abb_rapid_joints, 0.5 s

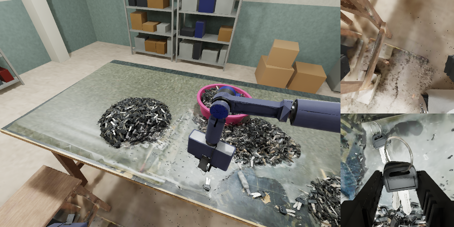R joints 21 83 -11 -70 92 80 -84, 547 -139 104, 0 -1 -100, 55 84 -1, 28. L joints 73 89 -78 -81 9 46 -17, 444 434 -234, 51 1 -86, 2 -100 0, 82. Base. Camera 216 0 670, 75 -1 -66, 0 -100 1
T_ROB_R: MoveAbsJ [21.4,83.5,-10.9,-69.5,92.3,79.9,-84.0], vmax, fine, tool0;
T_ROB_R: g_MoveTo 27.7;
T_ROB_L: MoveAbsJ [72.8,88.9,-78.2,-81.3,9.3,45.7,-17.4], vmax, fine, tool0;
T_ROB_L: g_MoveTo 82.0;
Set_base [0.0,0.0,0.0];

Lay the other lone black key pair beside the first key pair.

T_ROB_R: MoveAbsJ [21.2,85.4,-10.3,-70.9,91.5,79.8,-88.1], vmax, fine, tool0;
T_ROB_R: g_MoveTo 16.0;
